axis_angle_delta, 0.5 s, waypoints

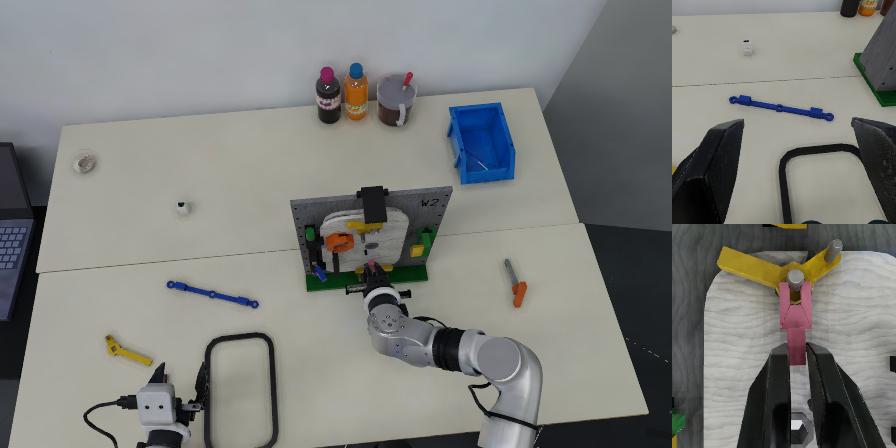R 419 -55 128, 86 4 -51, -4 100 0, 9. L 251 278 180, 94 -8 -33, -8 -100 1, 61. Camera 79 22 1017, 44 -2 -90, -8 -100 -2

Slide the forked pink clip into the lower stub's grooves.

right position: 0.1 -0.1 -0.9; rotation: 0.00 0.69 -0.72 0.6; gripper: 0.0
left position: 0.0 0.0 0.0; rotation: -0.74 0.67 -0.04 0.5; gripper: 6.2
